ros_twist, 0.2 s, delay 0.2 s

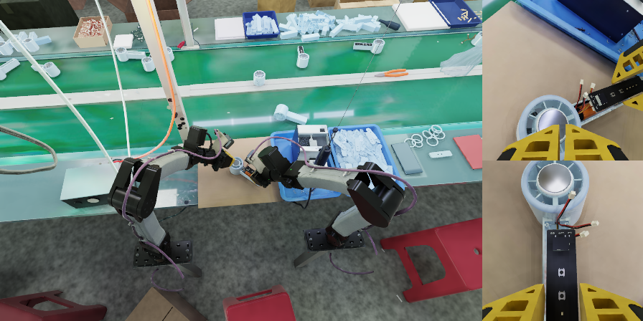R 258 -50 71, 43 45 -78, 73 -68 1, 19. L 316 39 94, 12 -81 -57, -85 -38 36, 0. Camera -171 28 962, 48 -3 -88, -8 -100 -2

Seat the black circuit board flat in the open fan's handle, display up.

right_twist: {linear: {x: 0.008, y: 0.024, z: -0.014}, angular: {x: 0.00, y: 0.00, z: 0.00}}
right_gripper: {position: 0.008}
left_twist: {linear: {x: -0.005, y: 0.004, z: -0.024}, angular: {x: 0.00, y: -0.01, z: 0.01}}
left_gripper: {position: 0.000}
